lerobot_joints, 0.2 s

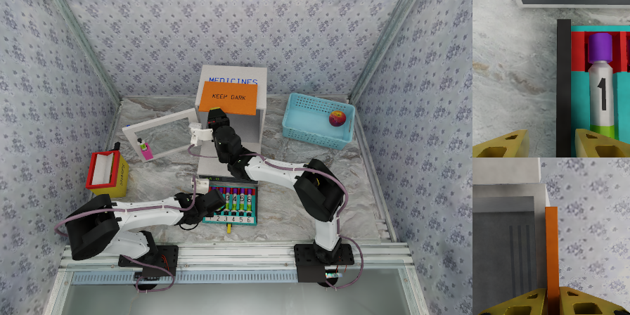R joints 53 110 76 34 38 -90, 419 71 294, 97 26 0, 0 0 100, 6. L joints -64 77 33 -29 -27 -55, 184 126 48, 52 0 -85, -4 -100 -2, 26. Camera -161 -1 978, 50 0 -86, -1 -100 0
{"right_j1.pos": 52.5, "right_j2.pos": 109.7, "right_j3.pos": 75.8, "right_j4.pos": 34.4, "right_j5.pos": 37.6, "right_j6.pos": -90.1, "right_grip.pos": 6, "left_j1.pos": -63.7, "left_j2.pos": 77.1, "left_j3.pos": 33.4, "left_j4.pos": -29.3, "left_j5.pos": -27.5, "left_j6.pos": -54.9, "left_grip.pos": 28}

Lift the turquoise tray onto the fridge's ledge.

{"right_j1.pos": 53.8, "right_j2.pos": 107.2, "right_j3.pos": 75.8, "right_j4.pos": 31.9, "right_j5.pos": 39.0, "right_j6.pos": -90.1, "right_grip.pos": 0, "left_j1.pos": -62.8, "left_j2.pos": 78.9, "left_j3.pos": 32.8, "left_j4.pos": -25.0, "left_j5.pos": -26.3, "left_j6.pos": -53.3, "left_grip.pos": 28}
